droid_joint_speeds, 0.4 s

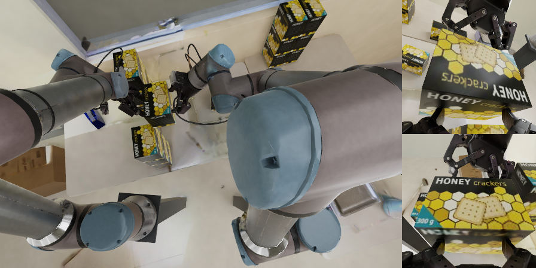R joints 108 -66 119 -149 -49 96, 440 149 468, -9 65 -76, 98 17 3, 88. L joints 97 -72 122 -121 -130 -97, 416 253 465, -21 -65 -73, -90 -15 40, 88. Camera 83 1 1175, 29 4 -96, -1 -100 -4

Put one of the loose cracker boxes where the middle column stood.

[0.10, 0.03, -0.13, 0.04, -0.02, 0.10, 0.00, 0.12, -0.02, -0.08, 0.18, 0.02, 0.13, 0.00]
